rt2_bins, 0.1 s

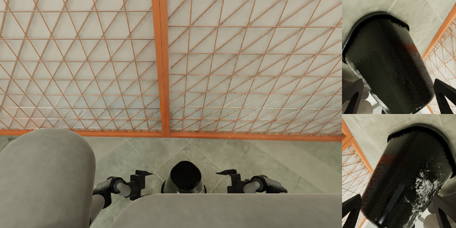R 360 -154 176, 40 64 -66, -85 -1 -52, 89. L 358 163 176, 41 -63 -66, 85 2 52, 88. Base. Camera 65 60 965, 68 1 -73, 0 -100 -1

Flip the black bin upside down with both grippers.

0 128 128 128 128 128 128 0 127 126 128 128 128 126 0 128 128 128
